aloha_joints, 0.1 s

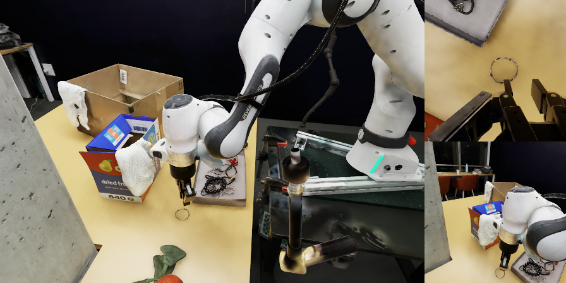R joints 13 46 10 -102 -15 148 -2, 599 257 95, 2 0 -100, -58 81 -2, 29. Camera 404 752 683, 17 -80 -57, -98 -21 0
[0.233, 0.798, 0.176, -1.780, -0.269, 2.576, -0.043, 0.33]

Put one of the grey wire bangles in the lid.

[0.231, 0.845, 0.186, -1.714, -0.250, 2.530, -0.047, 0.32]
